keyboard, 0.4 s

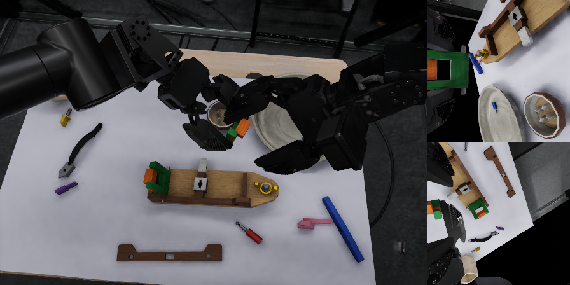R 40 503 223, -73 68 -6, -59 -57 57, 76. L 44 577 282, 71 60 -36, 49 -6 87, 55. Camera 759, 0 91 41, 100 0 0

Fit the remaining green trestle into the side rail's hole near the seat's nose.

R> d5 f1 w9 k9 e14 j2 x1 L> x41
